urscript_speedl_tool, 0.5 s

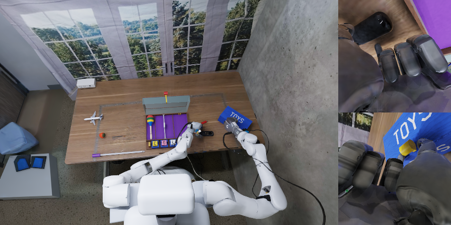R 471 1248 648, 57 50 66, 76 0 -65, 37, tips -47 -144 242, -43 -189 242, -15 -141 140, 8 -146 132, 23 -149 128. L 242 1327 601, 25 97 0, 1 0 100, 51, tips -67 131 234, -66 190 233, -27 144 136, -6 144 133, 13 147 129. Camera 1353, 0 86 51, 100 0 0

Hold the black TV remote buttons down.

speedl(in_tool([-0.001, 0.000, 0.000, 0.00, 0.00, 0.00]), a=5) # right
rq_move(146) # right
set_thumb([0.000, 0.000, 0.000]) # right
set_index([0.000, 0.000, 0.000]) # right
set_middle([0.000, 0.000, 0.000]) # right
set_ring([0.000, 0.000, 0.000]) # right
set_little([0.000, 0.000, 0.000]) # right
speedl(in_tool([0.004, 0.001, 0.020, 0.00, 0.00, -0.01]), a=5) # left
rq_move(225) # left
set_thumb([0.006, 0.013, -0.003]) # left
set_index([0.005, -0.012, -0.002]) # left
set_middle([0.000, 0.000, 0.000]) # left
set_ring([0.000, 0.000, 0.000]) # left
set_little([0.000, 0.000, 0.000]) # left
